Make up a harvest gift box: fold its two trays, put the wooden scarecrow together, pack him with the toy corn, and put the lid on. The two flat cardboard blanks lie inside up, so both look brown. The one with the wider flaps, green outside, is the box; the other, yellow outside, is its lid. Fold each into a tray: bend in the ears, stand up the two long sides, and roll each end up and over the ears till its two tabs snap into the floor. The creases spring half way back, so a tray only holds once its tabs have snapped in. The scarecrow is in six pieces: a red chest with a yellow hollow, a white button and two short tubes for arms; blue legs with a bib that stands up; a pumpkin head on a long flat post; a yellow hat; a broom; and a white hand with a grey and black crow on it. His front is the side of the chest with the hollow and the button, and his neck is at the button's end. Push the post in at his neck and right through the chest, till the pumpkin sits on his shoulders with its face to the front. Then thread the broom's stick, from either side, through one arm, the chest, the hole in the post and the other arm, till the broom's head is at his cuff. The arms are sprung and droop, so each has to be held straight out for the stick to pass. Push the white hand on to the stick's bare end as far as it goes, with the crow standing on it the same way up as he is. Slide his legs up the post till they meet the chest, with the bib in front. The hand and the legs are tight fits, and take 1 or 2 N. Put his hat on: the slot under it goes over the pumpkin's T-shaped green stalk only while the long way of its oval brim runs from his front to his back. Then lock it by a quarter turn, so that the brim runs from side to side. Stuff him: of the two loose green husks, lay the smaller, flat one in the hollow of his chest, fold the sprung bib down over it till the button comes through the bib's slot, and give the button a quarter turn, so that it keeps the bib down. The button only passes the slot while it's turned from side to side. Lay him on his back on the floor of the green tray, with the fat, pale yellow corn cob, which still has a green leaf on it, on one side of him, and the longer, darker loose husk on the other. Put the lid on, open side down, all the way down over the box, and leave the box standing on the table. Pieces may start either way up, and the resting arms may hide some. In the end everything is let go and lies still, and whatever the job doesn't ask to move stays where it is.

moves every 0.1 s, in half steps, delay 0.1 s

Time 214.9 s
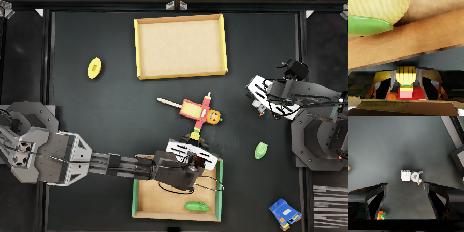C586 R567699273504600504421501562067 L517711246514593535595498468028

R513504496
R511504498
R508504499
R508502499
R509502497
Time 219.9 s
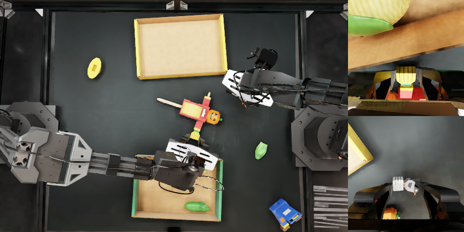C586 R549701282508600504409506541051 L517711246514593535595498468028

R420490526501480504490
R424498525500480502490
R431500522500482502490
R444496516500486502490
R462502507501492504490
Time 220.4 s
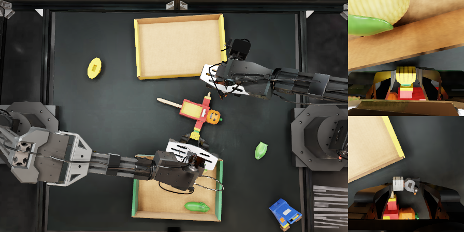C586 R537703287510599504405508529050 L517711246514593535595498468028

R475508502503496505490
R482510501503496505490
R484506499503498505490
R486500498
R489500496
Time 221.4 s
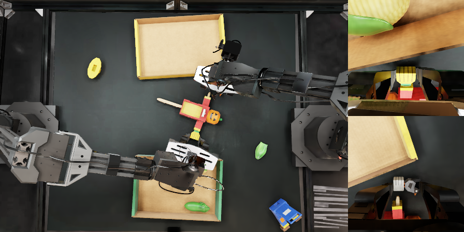C586 R535709288509599504404508528049 L517711246514593535595498468028

R491496494
R491496494
R491496496
R492496497
R493498495
R492496497
R492496497
R492496497
R491490494501496506505
R491482494501496506500
R487482494501496506500
R488484490
R488484490
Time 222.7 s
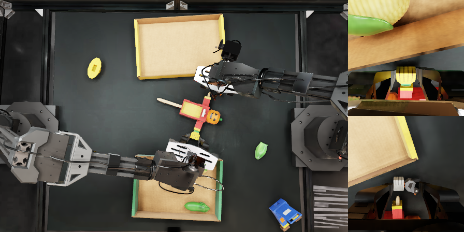C586 R534709288509600504404507527049 L517711246514593535595498468028

R488484490
R488484490
R487484492501496504500
R487484492
R487484492
R489484496
R491486503
R495490503
R495492503
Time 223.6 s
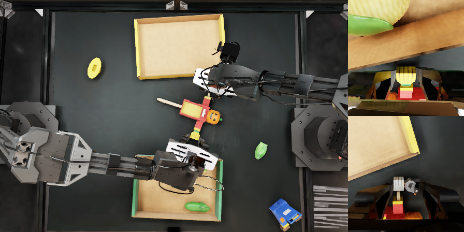C586 R533708286508600505404506526049 L517711246514593535595498468028

R497496504
R497498504
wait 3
R500502500
R501506496500502500500
R501506496
R501506494
R500506490
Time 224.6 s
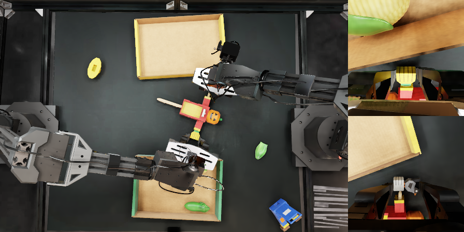C586 R533708286507600505404505526049 L517711246514593535595498468028

R500506488
R499506484
R499506482498502500500
R500506486
R503506484
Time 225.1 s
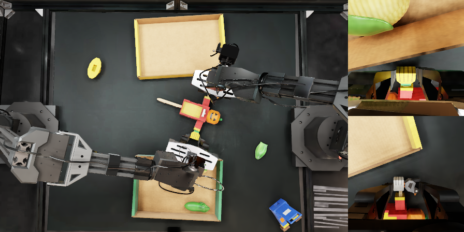C586 R532708285506600505404505526049 L517711246513593535595498468028

R500506478
R500506476
R499506473
R499506473
R498504475
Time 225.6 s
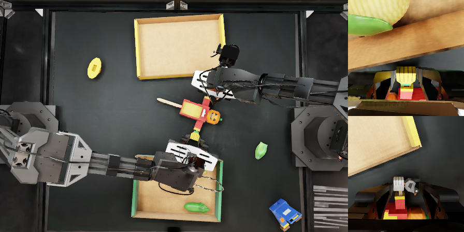C586 R532708284507600505404505528049 L517711246513593535595498468028

R498504475
R498504475 L499500504
R498506475
R498504475
R498504479 L501500504
R497504481 L501500504
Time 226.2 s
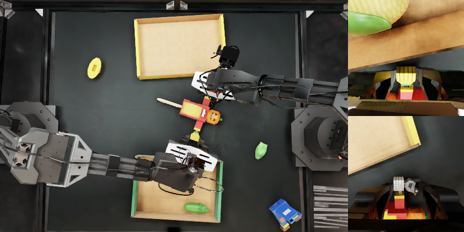C586 R532708283507600505404505528049 L517711245514593535595498468028

R497504481 L501500504
R497504481 L501500504
R497504481 L501500506
R497502481 L501500504
R502504490 L501500504
R506504499 L501500504
R504502499 L501500504
R503498496 L501500504
R505498497 L499500506
R505500495 L499500506
R505502495
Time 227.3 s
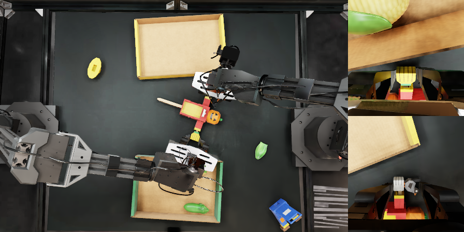C586 R532708283507600505404505527049 L517711245514593535594498467028

R505504495 L499500504
R505506497 L497500504
R503510496 L497500504
R500510498 L497502504
R498510498 L497502504
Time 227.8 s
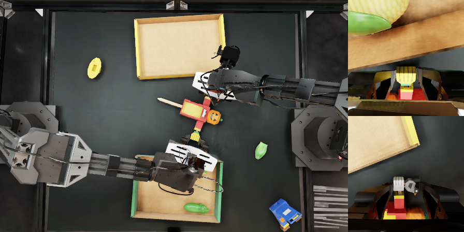C586 R532708283506600505404505527049 L517711245514593535594498467028

R496508499
R494506499
R496502499
R494498499
R499500496
R501498496
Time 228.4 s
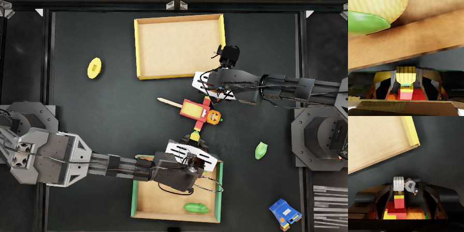C586 R532707283507600505404505527049 L517711246514593535594498467028

R501502496
R501506496
R499506492
R499506486
R499508484
R498506479
R498506479
R498506479
R498506479
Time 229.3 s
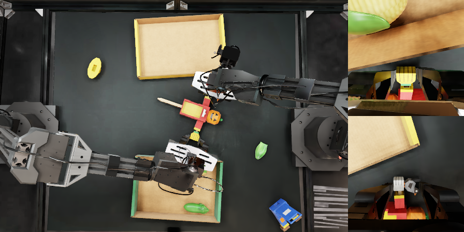C586 R532708283507600505404505528049 L517711246514593535595498467028

R496504479
R497506481
R497504481
R498506479
R498506479
R498506479
R497506481
R497506481
R497506481
R497506481
R497506481
R497508481 L503498507
R499510484 L504496513502500498490
R497510481 L503498519504500501490
R499512482 L506494523506500499490
R496512475496498499500 L504494521
R495512471494500499500 L505498517
R500510476 L504496503
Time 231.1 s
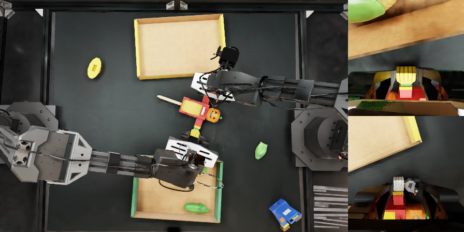C586 R531708282505600505404504528049 L517711248513592536595499468028

R500512476 L504498503
R500512478 L504496503
R500512478 L504496503
R500512478 L504498503
R500510478 L504498501
R500512478 L504498503
R502512478 L504498503
R500512478 L504496503
R500512478 L504496503
R500510478 L504496503
R500510478 L504498503
R500510480 L504498503
R500512478 L504496503
R500512478 L504498503
R500510478 L504496503
R500512478 L504498503
R500512478 L504498501
R500510480 L504498503
R500512478 L504498503
R499510471494498499500 L505496507
R498508467492500499500 L506496511
R497508461492500499500 L505496515504500499490
R496508463492500499500 L505494517
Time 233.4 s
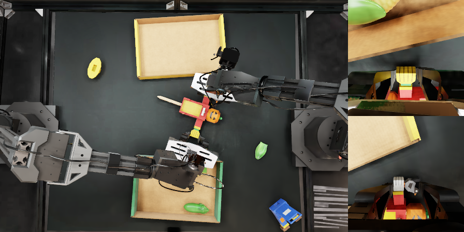C586 R531708282505600504404504529049 L517711248514592536595499468028

R496508465494498499500 L505494517
R496508467494498499500 L505496517
R497508469494496499500 L507494519
R496508467494496499500 L507496519
R496508467494496499500 L507494519
R498508467494496499500 L505496519
R497508469 L505496519
R495508469496496499500 L505496519
R497508469 L507494519
R497508469 L507494519
R498508467494496499500 L506494521
R497508469494496499500 L507496519
R498504477496498499490 L503496515
R499502486 L503498509502500500490
R499502492498498500490 L501500506
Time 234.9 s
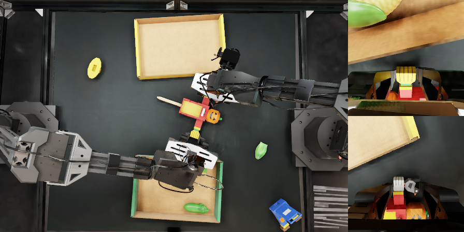C586 R531708281505600503405504530049 L517711247514592536595499468028

R499502496500500500490 L500498502
R497500495500500502520 L502498502500500500519
R499500496500498500520 L500500502500500500519
R499500496500498500514 L500500498500500500513
R504502503 L500500476
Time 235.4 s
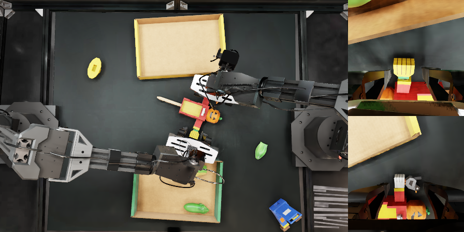C586 R530708280504600503404503529067 L517711253512592538596499471045

R505502505 L501500462498508500500
R505502505 L499500459498508500500
R505502505 L498502465498506500500
R506502503 L500500478
R506502503 L499500492
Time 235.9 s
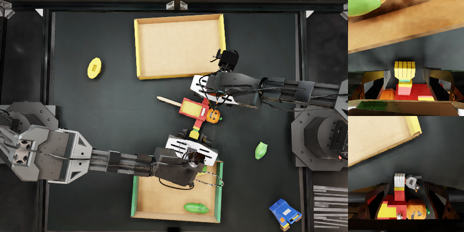C586 R530708280504600503404503529067 L517711249513592537595499468046

R505476507 L500454498
R506452511 L500408500
R504442513 L479420517499506506512
R498442514 L458454531496510511512
R496446513 L441490544493510517507
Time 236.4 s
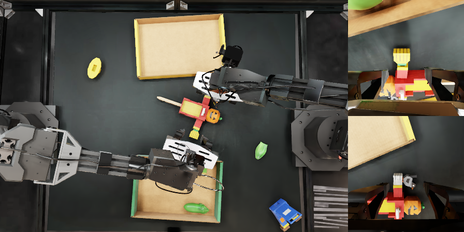C586 R532700281506600503404505529067 L513700249512593535593502464057

R494464509500472502486 L433502557493508517500
R495482507498442500486 L431504557491508517500
R491494503498430500491 L432504553491508515500
R491494503498428500500 L430504550489506514500
R491496503498426500500 L428508550489506514500
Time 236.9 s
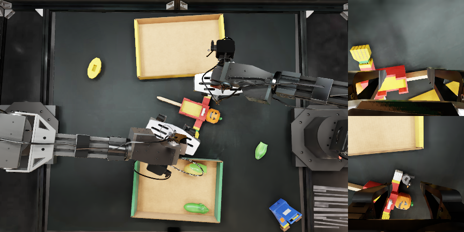C586 R533696282506600503401506488053 L498699260503596529590510457058

R489496502498426500500 L430508550490504512500
R490496500498426500500 L430510550490504512500
R490498500498424500500 L428508550490504510500
R488498498498426500500 L428510548488502510500
R488498498498424500500 L426510548488500508500
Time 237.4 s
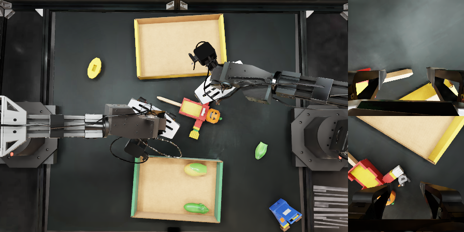C586 R533696283506600504426507433053 L484699270498598521587513452058

R491498496498422500500 L426510550488500508500
R488496498498426500500 L428512548488500508500
R488494490499448508500 L428512548487496506500
R485490483499466516500 L424514547487494506500
R486488477500476522500 L426512548487494504500
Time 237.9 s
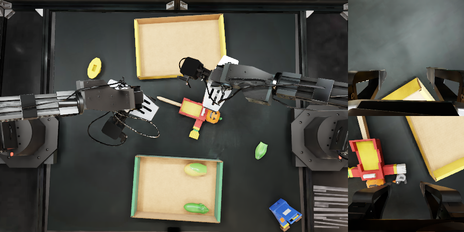C586 R532695282501600506467506406053 L469698280495599513587511452058

R488488476500478522500 L425514545487494504500
R488488476500478522500 L425514545489492502500
R488488476500480522500 L427516546489490502500
R486488475502480523500 L425516545490488500500
R488488476504480523500 L425516544488486500500
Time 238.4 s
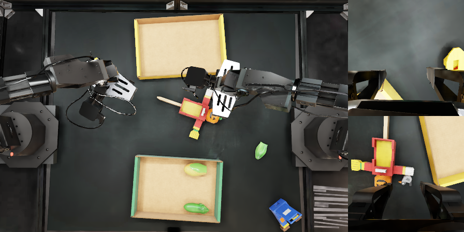C586 R530692278484598506482503402053 L454698290497600506590506456058

R488490474504480521500 L427514544490486498500
R488490476504480521500 L430516540490486498500
R488492477503482519500 L434516537492486497500
R489494480503484517500 L442516530492488499500
R491496482502488513500 L451516524492490501500
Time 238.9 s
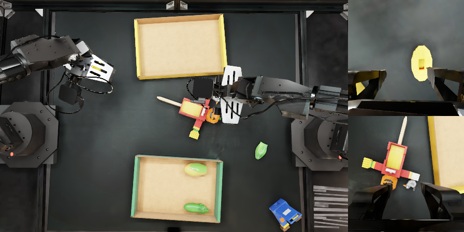C586 R529689275468595506497505400053 L440698300501600502593499464058

R493498484502492511500 L463516516494492501500
R491494480504488513500 L477518506495494503500
R488490477507482518500 L488518498495498503500
R488492476507482519500 L492516497495500503500
R489496482502490513500 L491516496493500505500
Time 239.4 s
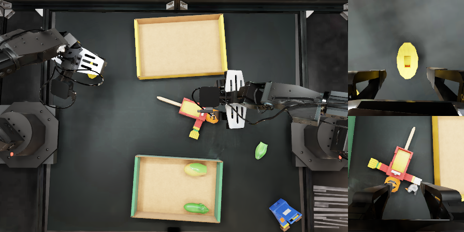C586 R528687271457590507508511401053 L437698302503600502594498467058

R491498484502492511500 L491516496493498505500
R493498484504490511500 L490516498495498505500
R491496480506486513500 L492516497495500505500
R491496480508486514500 L496510497
R493498484505492509500 L498506500
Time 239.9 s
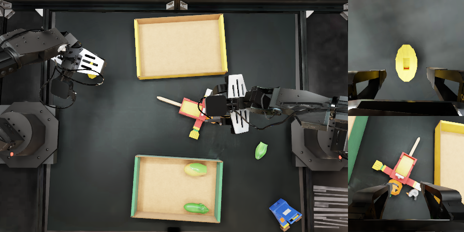C586 R527685269449586507515517403053 L436700302501600499595499468058

R494502487
R495504493
R495504495
R497506495
R497506495
R497506495
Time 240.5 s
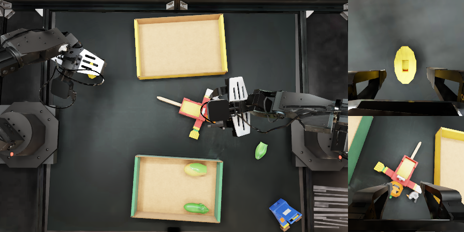C586 R527684268447584507517518403053 L436700302500600499595499467058

R499508496
R498504500
hold
hold
hold
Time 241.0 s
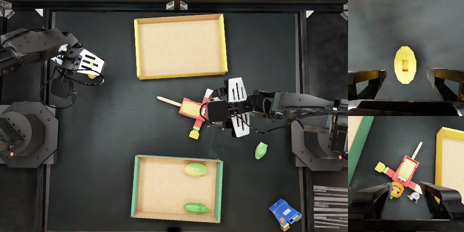C586 R526685267447585506517518403053 L435700302500600499595499467058

hold
R495492491506490511500
R492486478515480521500
R493478472522474526500
R491474470523474529500
R493476470523474529500
R493476470524476527500
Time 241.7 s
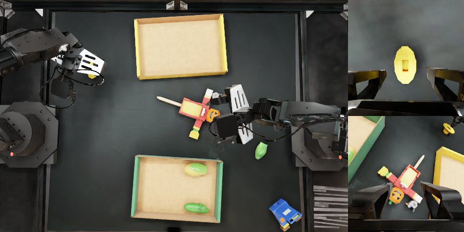C586 R524682262432573506531536412053 L436700302500600499595499467058

R493476472526478527500
R491476470528478525500
R489476470528478525500
R487476471530480526500
R485476471532480524500
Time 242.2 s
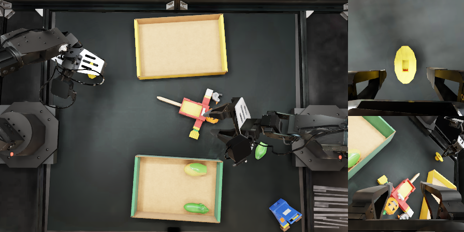C586 R522677255418557507536560429053 L436700302501600499595499467058

R483478471533480522500
R483480471533484520500
R483482471533484518500
R487484469533486518500
R489484470535488518500
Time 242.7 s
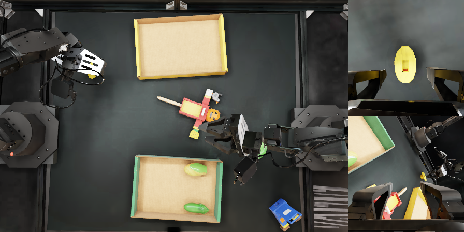C586 R517671248409541507533582454053 L436700302501600499595499467058

R493484470537488519500
R495482469538490517500
R499484471538492517500
R501484472538492515500
R503486472538494515500
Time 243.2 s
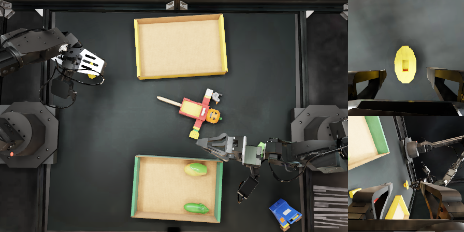C586 R516667241404525509523596484053 L436700302501600499595499467058

R505484472538494515500
R505484472540496515500
R505484472540498513500
R503482472540500513500
R501482474540502515500
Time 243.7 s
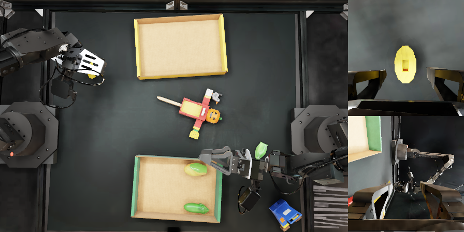C586 R516663234401511512513598517053 L436700302501600499595499467058

R495478473540502515500
R491474472540504517500
R491474470538506517500
R491472470538508517500
R491474472538512517500
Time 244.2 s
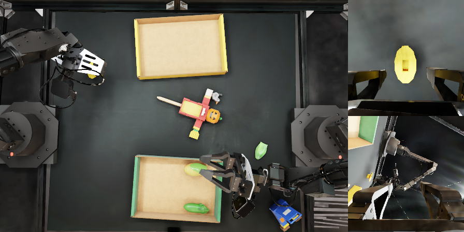C586 R515659228401496517504588547053 L436700302501600499595499467058

R491474472538512515500
R495480481525508510500
R498486489509504508500
R499492496
R498494498
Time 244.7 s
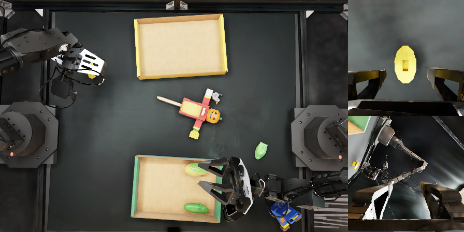C586 R514657225403487521502579561053 L436700302501600499595499467058

R498492498
R498492498
R498496498
R500496498
R500496498
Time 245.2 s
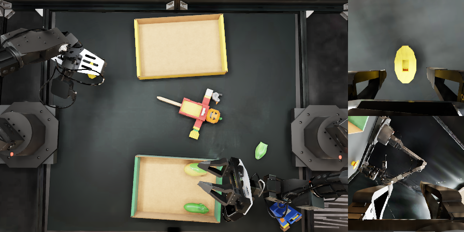C586 R514657225403486521502579561053 L436700302501600499595499467058

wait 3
L500514500
L500524500
L498532500
L493532495
L493528495
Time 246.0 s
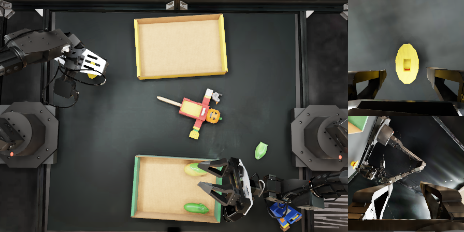C586 R514656225403486521501579561053 L437703303502600500594498467058

L491524494
L491524494
L491524494
L491524492
L489520494
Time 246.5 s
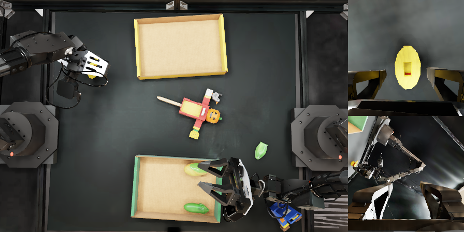C586 R514656225403485521501579561053 L437707303502600500594498467058

L491514494
L491508494
L489508494
L491508494
L491506494500498502471
L491506494498498502471
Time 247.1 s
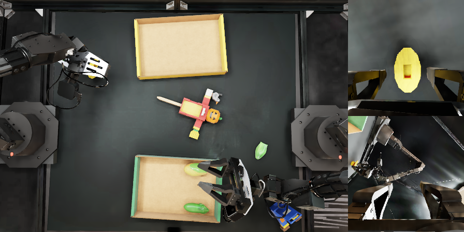C586 R514656225403485521501579561053 L436708302501600499594499467046

L494504497500498500484
L496502499500498500493
L498502500500500500493
L496502497500500500493
hold
L496502499
hold
L496502499
L496502499
L496502499
L496502499
L496502499
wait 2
L496472499
L496442499
L518436481508494487490
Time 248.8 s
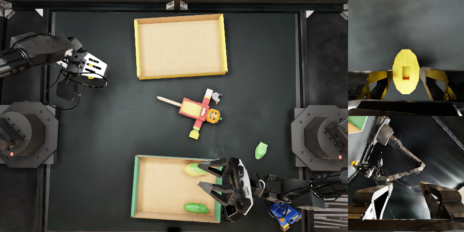C586 R514656225403485521501579561053 L435705301500600498595499468037

L544444467519488473490
L558454447522486465490
L558460439519488461490
L555462441516488458490
L555462443512488457490
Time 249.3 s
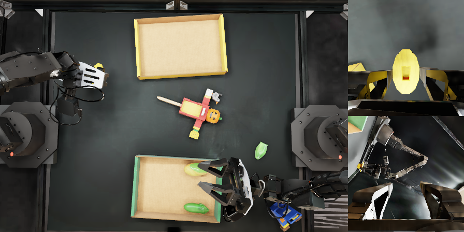C586 R514656225403485521501579561053 L445695292523596513595480478037

L559464441506488456490
L563462442502490456490
L544474461501494472490
L545476463497494473490
L557472464493492468490
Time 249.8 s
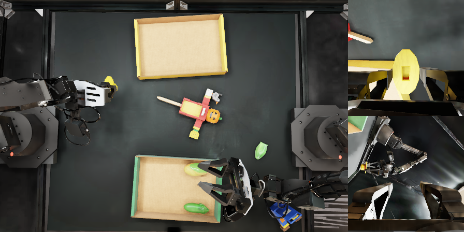C586 R514656225403485521501579561053 L455689282546587518589456485037

L553474465493494472490
L556470459489494472490
L559468454485492469490
L552472460489492472490
L551472454485494471490
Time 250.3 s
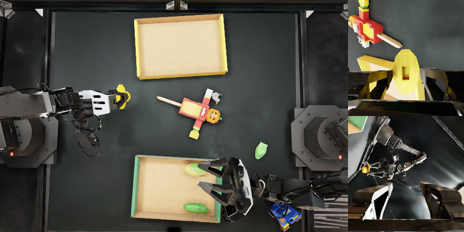C586 R514656225403485521501579561053 L467683274563576515577437495037

L554470449481494468490
L542476459484494477490
L539476454480494476490
L544470445475494471490
L546464435469494468490
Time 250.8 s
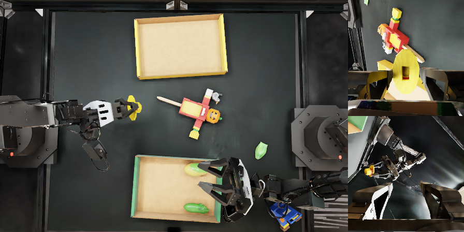C586 R514656225403485521501579561053 L476677265576564509564423508037

L545462433467494468490
L538462436465494469490
L534462437463494469490
L532462437461496471490
L531462439460498473490
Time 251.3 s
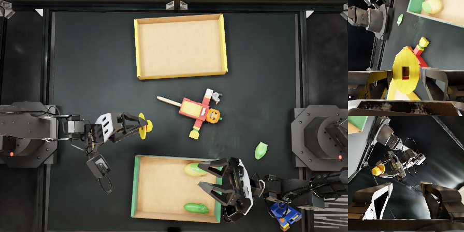C586 R514656225403485521501579561053 L483669252588547499545417533037

L533462439460500475490
L537462440459500477490
L541462438459500477490
L547454439459500477490
L538460458473500481490
